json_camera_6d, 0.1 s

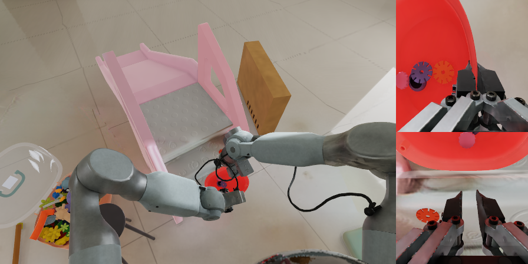R 91 147 974, -16 35 92, -87 40 -30, 15. L 148 294 962, 37 22 90, 21 93 -31, 4. Camera 1222, 0 -59 -81
{"right": {"position": [0.091, 0.147, 0.974], "rotation": [0.471, 0.849, -0.239, -0.867, 0.395, -0.303], "gripper": 0.015}, "left": {"position": [0.148, 0.294, 0.962], "rotation": [0.907, -0.302, -0.295, 0.208, 0.927, -0.312], "gripper": 0.004}}

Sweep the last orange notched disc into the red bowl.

{"right": {"position": [0.093, 0.143, 0.967], "rotation": [0.470, 0.849, -0.241, -0.868, 0.395, -0.301], "gripper": 0.015}, "left": {"position": [0.148, 0.294, 0.962], "rotation": [0.907, -0.302, -0.294, 0.208, 0.927, -0.312], "gripper": 0.000}}
